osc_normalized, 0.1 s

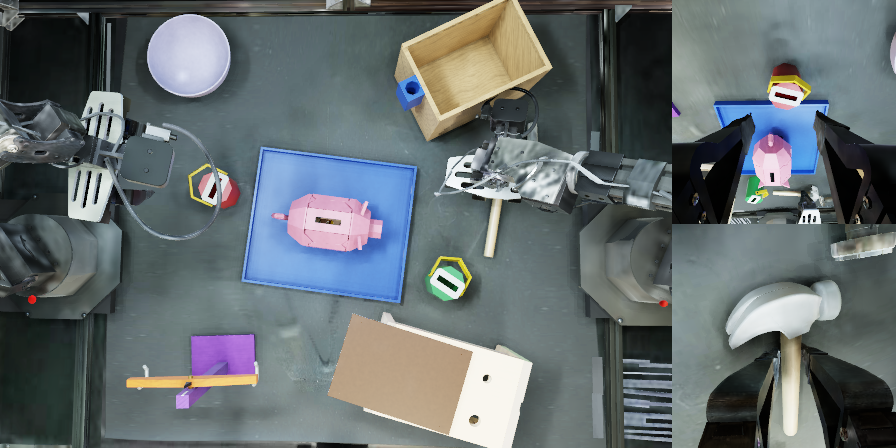R 108 -246 19, -4 -26 -97, -15 -95 26, 15. L 113 264 182, -4 -26 -96, 99 -14 0, 46. Camera 0 -8 853, 7 3 -100, 1 -100 -3

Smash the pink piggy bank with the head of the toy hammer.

[-0.001, 0.012, 0.047, 0.011, 0.001, 0.007, 1.00, 0.000, 0.000, 0.000, 0.000, 0.000, 0.000, -0.51]
